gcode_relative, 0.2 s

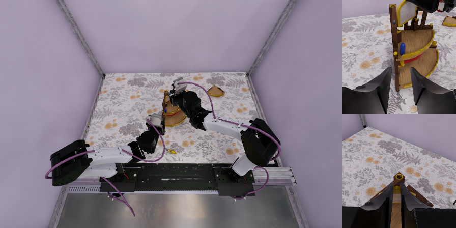R 383 30 236, 83 55 -6, 55 -84 1, 11. L 259 80 169, 97 -24 -4, -24 -97 0, 31. Camera -121 10 858, 51 2 -86, 1 -100 -2

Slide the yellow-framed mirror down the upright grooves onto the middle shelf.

T1 G91 G1 X0.4 Y0.2 Z0.2 A0.0 B0.0 C0.0 S0.0
T2 G91 G1 X0.0 Y0.0 Z0.0 A0.0 B0.0 C0.0 S30.0
